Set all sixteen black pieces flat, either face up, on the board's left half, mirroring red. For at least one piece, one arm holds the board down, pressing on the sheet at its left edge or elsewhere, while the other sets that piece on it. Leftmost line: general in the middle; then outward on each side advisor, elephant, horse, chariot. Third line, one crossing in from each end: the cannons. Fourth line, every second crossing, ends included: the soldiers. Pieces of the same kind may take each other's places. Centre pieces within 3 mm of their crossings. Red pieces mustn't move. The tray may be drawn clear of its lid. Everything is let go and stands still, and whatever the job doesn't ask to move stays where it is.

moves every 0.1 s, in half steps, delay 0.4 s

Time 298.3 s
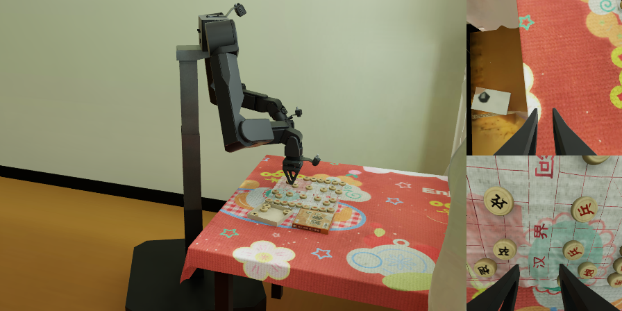C520 R558687688500600498467498406040e508620642 L569672780551583476457500410016e487624843

R439496406502548498500
R441498412502546500500
R450504433504540501500
R455510442504536501500
R474526464502526500500
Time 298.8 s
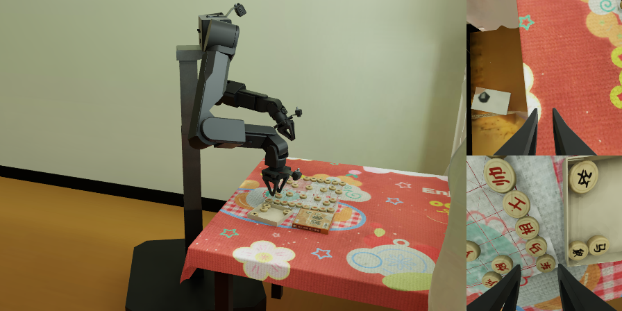C520 R539687660499600498432499427038e480615633 L569672780551583476457500410016e487624843

R488542480502518502500
R496540503504510502500
R505530509504506501500
R511514509
R507508507
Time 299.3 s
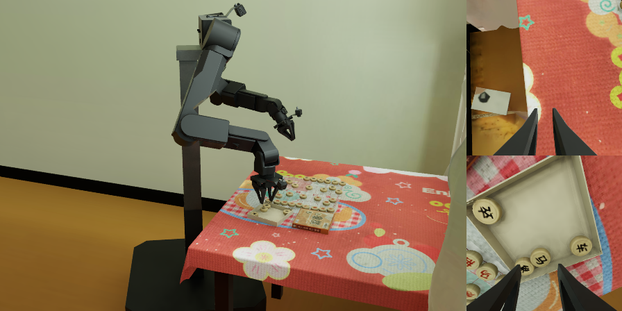C520 R530688644500600499415499448038e466613634 L569672780551583476457500410016e487624843

R505506507
R505506507
R505504507
R504500502
hold
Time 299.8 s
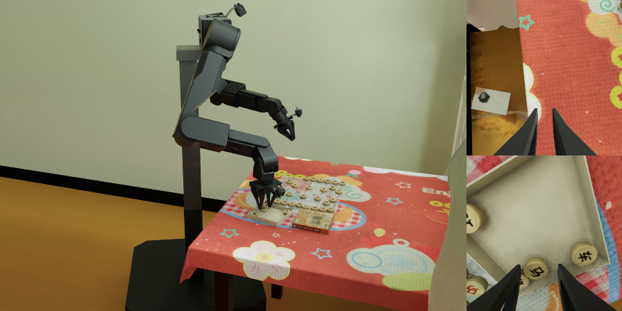C520 R530693644499600499414499450038e466615637 L569672780551583476457500410016e487624843

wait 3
R500504502
R500508502
R500512502
R498514500
R498512500500516500500
R498508502500532500500
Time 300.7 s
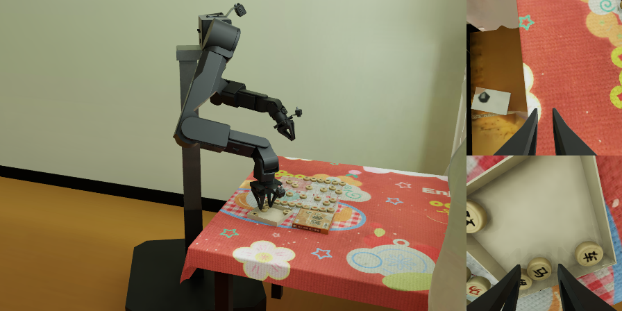C520 R530694645499600501413500450038e466616638 L569672780551583476457500410016e487624843

R501506506500522500500
R503502504500506500500
R499500496
R499500494
R499500494
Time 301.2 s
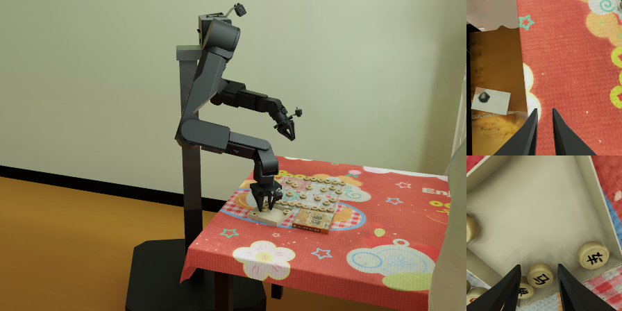C520 R530696646500600501408500461038e465619642 L569672780551583476457500410016e487624843

R499500494
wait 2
R500500500500500500484
R500498500500500500484
R500498500500500500492
R500496500
R500486498
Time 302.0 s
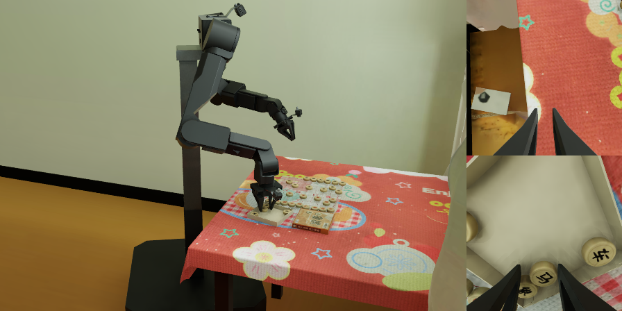C520 R531696646500600501407500463031e466620643 L569672780551583476457500410016e487624843

R501478494
R503464490498498500506
R505454491
R518454531500494498500
R529458570500492498500
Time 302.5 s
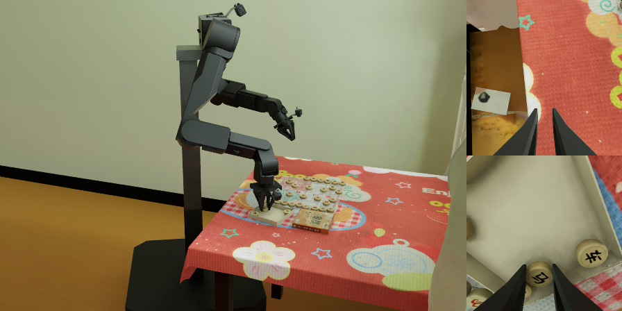C520 R530695646499600501407499464027e466620642 L569672780551583476457500410016e487624843

R549478623504482497500
R574486647505476493500
R570498662506472497500
R560504663506468499500e595546562
R559504655504464499500e597538565
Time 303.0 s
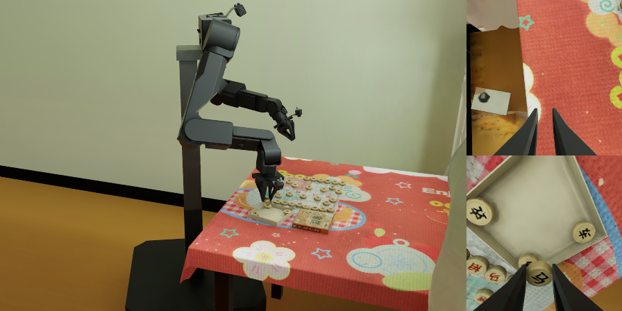C520 R533687650497600498407497463027e471619640 L569672780550583476457500410016e487624843

R550510660506464503500
R548508647502462502500
R551504637500462500500
R545506625502464500500
R538508618502466502500
